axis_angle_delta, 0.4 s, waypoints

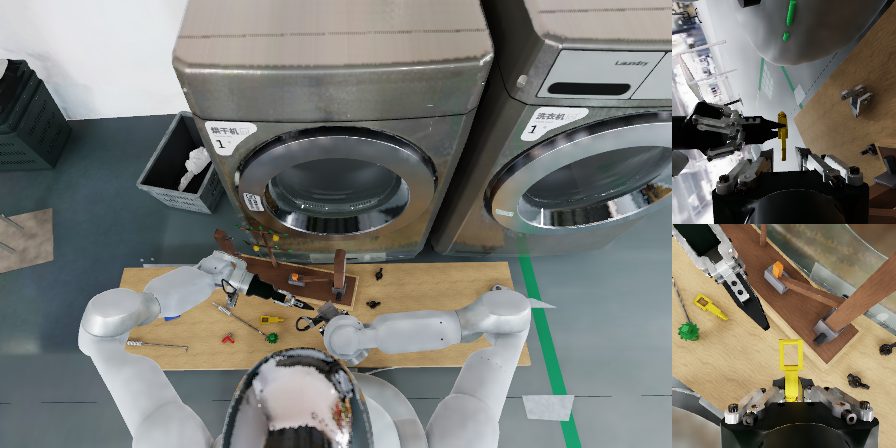R 340 -14 327, 37 12 -92, 56 -82 12, 14. L 375 50 343, -32 -91 -26, 35 14 -93, 24. Camera 41 -41 1491, 47 1 -88, -3 -100 -2

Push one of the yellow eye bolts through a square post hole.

right position: 0.0 1.1 0.3; rotation: -0.26 -0.14 0.96 2.9; gripper: 0.0
left rotation: 0.12 0.65 0.75 0.1; gripper: 2.3
